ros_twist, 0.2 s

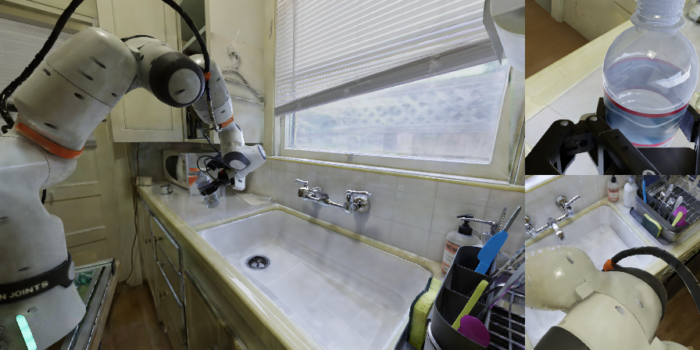R 430 442 314, -54 64 -55, 60 75 28, 62. Camera 240 -533 566, 44 88 -18, 90 -44 0

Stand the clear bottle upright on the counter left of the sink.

twist: {linear: {x: -0.028, y: 0.059, z: -0.054}, angular: {x: -0.18, y: 0.78, z: -0.14}}
gripper: {position: 0.022}
